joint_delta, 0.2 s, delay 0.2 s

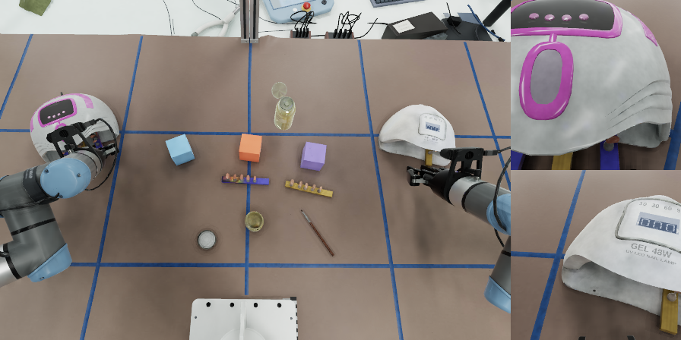R joints 32 -101 103 -35 78 64, 463 -488 61, 60 4 -80, 7 -100 1, 38. L joints -32 -99 -98 -112 -75 -95, 523 441 22, 53 28 -80, 47 -88 0, 38. Camera 187 -15 796, 35 -2 -94, 0 -100 2

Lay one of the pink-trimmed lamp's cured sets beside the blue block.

R533554438706727108499 L500499503498500500462
